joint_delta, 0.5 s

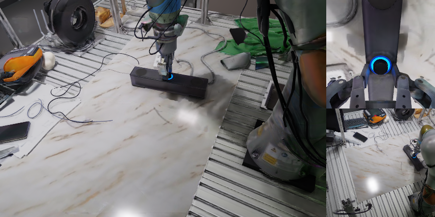R joints 10 32 -32 -107 22 47 139, 457 -121 75, 0 0 -100, -17 99 0, 44. Camera 118 495 654, 34 -57 -74, -88 -47 -5

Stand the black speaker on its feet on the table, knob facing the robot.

R498502504493504490500537
